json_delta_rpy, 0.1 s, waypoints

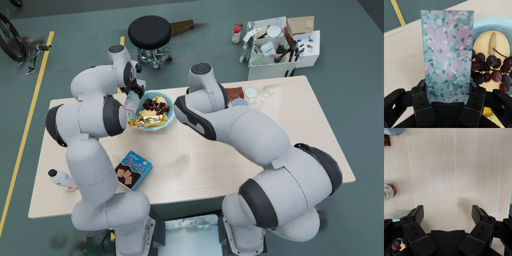R 391 -72 268, -1 0 -100, -100 -2 1, 76. L 634 272 152, 0 0 -100, -27 -96 0, 56. Camera -154 -32 1176, 49 0 -87, -4 -100 -2

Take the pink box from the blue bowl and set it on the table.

{"right": {"position": {"x": 22.2, "y": 59.6, "z": -15.6}, "rotation": {"roll": -0.1, "pitch": 0.3, "yaw": 0.3}}, "left": {"position": {"x": -8.5, "y": 50.4, "z": 26.4}, "rotation": {"roll": -0.3, "pitch": 0.0, "yaw": -9.7}, "grip": 0.20}}
